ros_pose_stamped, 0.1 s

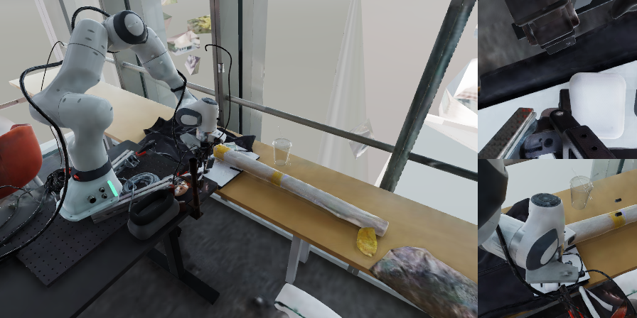R 428 -95 42, -18 6 -98, 32 95 0, 53. Camera -316 -898 906, 63 49 -60, 61 -79 0
pose: {position: {x: 0.4284, y: -0.0948, z: 0.0418}, orientation: {x: -0.160, y: -0.982, z: -0.014, w: 0.095}}
gripper: {position: 0.0531}

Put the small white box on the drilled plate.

pose: {position: {x: 0.4299, y: -0.0979, z: 0.0369}, orientation: {x: -0.151, y: -0.985, z: -0.012, w: 0.086}}
gripper: {position: 0.0116}
